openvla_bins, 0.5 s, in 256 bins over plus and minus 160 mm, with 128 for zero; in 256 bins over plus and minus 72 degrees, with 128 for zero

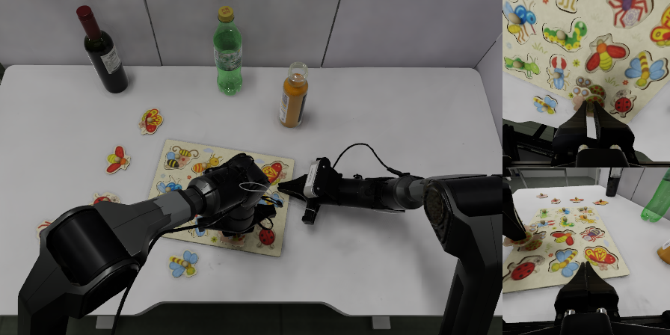R 72 44 901, -86 -3 52, 28 -86 42, 0. L -34 126 832, -11 50 86, 96 -16 21, 11. Camera 847, 1 -43 -90

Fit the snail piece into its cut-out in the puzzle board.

128 128 128 128 128 128 0 128 129 133 128 128 128 0
